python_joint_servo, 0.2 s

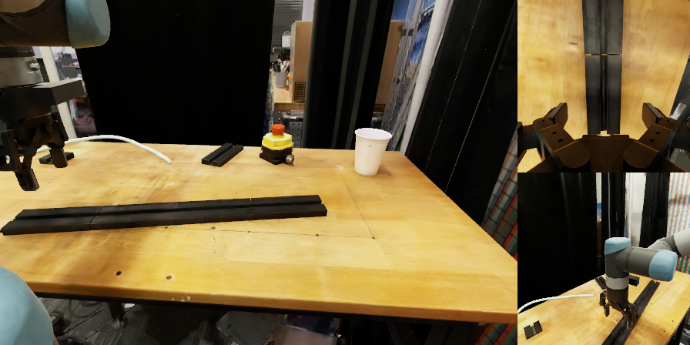R joints -160 -100 129 -118 -90 -269, 299 250 106, -1 0 -100, -95 -32 1, 85. Camera -49 -211 325, 88 19 -44, 21 -98 1
arm.servo_j([-2.796, -1.754, 2.254, -2.067, -1.573, -4.687])
arm.gripper.move(0.085)

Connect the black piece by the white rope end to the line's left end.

arm.servo_j([-2.796, -1.770, 2.234, -2.037, -1.573, -4.687])
